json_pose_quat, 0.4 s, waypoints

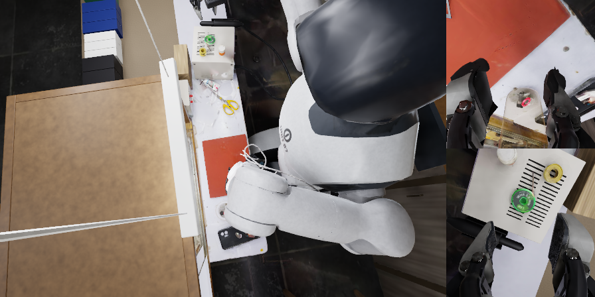R 259 -588 298, -9 38 -92, 97 23 0, 57. L 228 75 72, -2 2 -100, -67 74 3, 50. Camera 318 149 1094, -4 -24 -97, -99 16 0
{"right": {"position": [0.259, -0.588, 0.298], "rotation": [0.154, -0.610, -0.768, -0.122], "gripper": 0.057}, "left": {"position": [0.228, 0.075, 0.072], "rotation": [0.007, 0.362, -0.932, -0.013], "gripper": 0.050}}

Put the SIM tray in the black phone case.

{"right": {"rotation": [0.155, -0.610, -0.767, -0.123], "gripper": 0.056}, "left": {"position": [0.242, -0.020, 0.072], "rotation": [0.000, 0.257, -0.966, 0.002]}}
